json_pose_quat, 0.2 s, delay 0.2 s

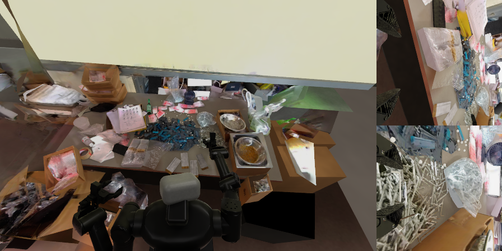R 750 -250 25, 81 0 -59, 0 -100 0, 66. L 275 438 164, 76 -32 -57, -40 -92 0, 92. Camera -102 -27 1261, 64 -2 -77, 0 -100 2
{"right": {"position": [0.750, -0.250, 0.025], "rotation": [0.000, 0.892, -0.001, 0.453], "gripper": 0.066}, "left": {"position": [0.275, 0.438, 0.164], "rotation": [0.093, 0.867, -0.179, 0.455], "gripper": 0.092}}

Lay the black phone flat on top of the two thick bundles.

{"right": {"position": [0.749, -0.250, 0.036], "rotation": [0.001, 0.892, -0.002, 0.452], "gripper": 0.070}}
